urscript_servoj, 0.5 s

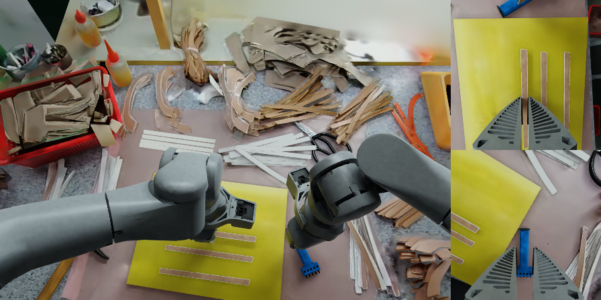R joints 2 -37 -101 -81 149 -65 -57, 491 -139 48, -1 1 -100, 39 -92 -1, 31. L joints -8 23 110 -92 -32 56 -55, 501 64 44, -1 0 -100, -99 10 1, 10. Camera 316 -8 834, 45 6 -89, 5 -100 -4
servoj([0.0418, -0.6508, -1.7648, -1.4078, 2.6075, -1.1391, -0.9888]) # right
rq_move(188) # right
servoj([-0.1411, 0.4070, 1.9160, -1.5985, -0.5595, 0.9736, -0.9662]) # left
rq_move(233) # left

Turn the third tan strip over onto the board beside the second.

servoj([0.0885, -0.6353, -1.8120, -1.4074, 2.6026, -1.1229, -0.9517]) # right
rq_move(187) # right
servoj([-0.1348, 0.4052, 1.9187, -1.5933, -0.5549, 0.9706, -0.9627]) # left
rq_move(239) # left
